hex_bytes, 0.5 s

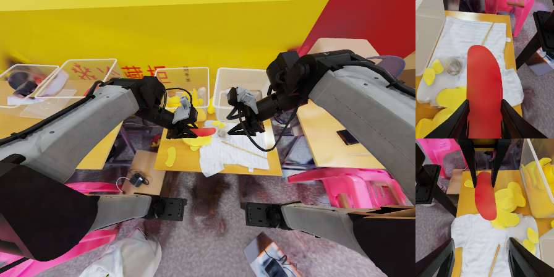R 65 324 209, -76 65 -1, 2 4 100, 58. L -64 378 215, 75 66 -6, -2 -6 -100, 33. Camera 509, -3 90 44, 100 4 0

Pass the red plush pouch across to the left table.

7F280059B7F680B8036665A387754DA3380F617B92
